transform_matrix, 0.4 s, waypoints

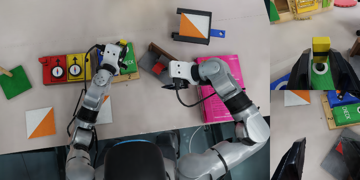R 286 -114 142, 11 75 -65, 99 -12 3, 47. L 438 8 92, 85 -45 -28, -47 -88 1, 22. Camera 81 0 921, 22 -2 -97, -10 -100 0
right matrix: 0.058 0.992 0.108 0.286 0.652 -0.120 0.749 -0.114 0.756 0.027 -0.654 0.142; gripper: 0.047
left matrix: 0.248 -0.468 0.848 0.438 -0.123 -0.884 -0.452 0.008 0.961 0.008 -0.277 0.092; gripper: 0.022

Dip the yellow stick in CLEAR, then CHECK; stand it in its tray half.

right matrix: 0.055 0.993 0.108 0.286 0.649 -0.118 0.751 -0.114 0.759 0.029 -0.651 0.142; gripper: 0.048
left matrix: 0.245 -0.471 0.847 0.437 -0.121 -0.882 -0.456 0.007 0.962 0.009 -0.274 0.080; gripper: 0.008
